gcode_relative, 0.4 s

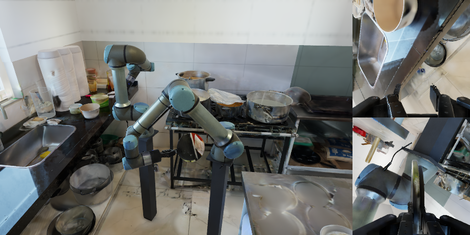R -219 -99 157, 74 -68 4, 62 65 -45, 11. L 133 646 225, -70 19 -69, 58 -42 -70, 48. Camera -1238 -620 947, 79 42 -45, 46 -89 0

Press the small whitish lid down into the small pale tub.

T1 G91 G1 X60.1 Y88.2 Z25.5 A-23.0 B17.2 C2.6 S0.0
T2 G91 G1 X8.4 Y-112.0 Z7.6 A2.3 B4.5 C3.1 S47.9
